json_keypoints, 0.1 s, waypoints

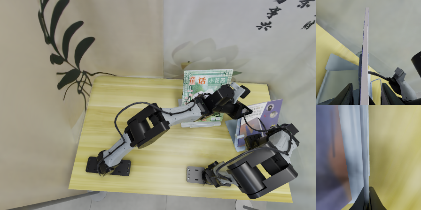R 133 -409 36, 0 1 -100, -96 -29 0, 3. L 277 -355 169, 7 -96 -28, -72 -24 65, 30. Camera -34 13 863, 39 2 -92, 9 -100 2
{"right": {"points": [133.3, -410.6, 156.4, 143.9, -405.4, 36.4, 121.9, -412.2, 36.4]}, "left": {"points": [268.0, -240.1, 202.5, 259.0, -361.1, 185.5, 294.7, -348.9, 152.8]}}

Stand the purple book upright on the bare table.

{"right": {"points": [133.0, -410.5, 156.2, 142.5, -406.0, 36.2, 123.3, -411.6, 36.2]}, "left": {"points": [268.1, -240.3, 201.2, 262.3, -360.5, 182.0, 292.4, -350.1, 154.4]}}
